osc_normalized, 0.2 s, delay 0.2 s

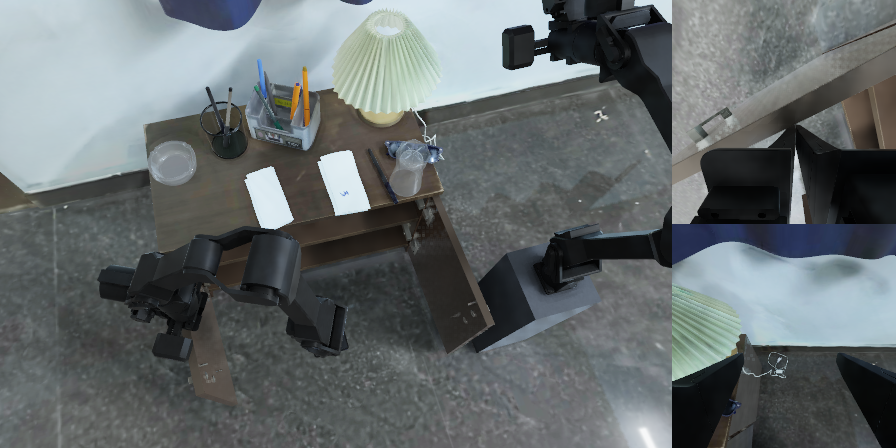R 353 -232 283, 77 -2 -64, 0 -100 2, 86. L 109 467 -29, 0 0 -100, 90 -43 0, 0. Camera -165 266 900, 39 -11 -91, -26 -97 1

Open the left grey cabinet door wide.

[0.000, 0.000, 0.000, 0.000, 0.000, 0.000, -0.99, -0.007, 0.059, -0.004, 0.002, -0.001, 0.018, 1.00]
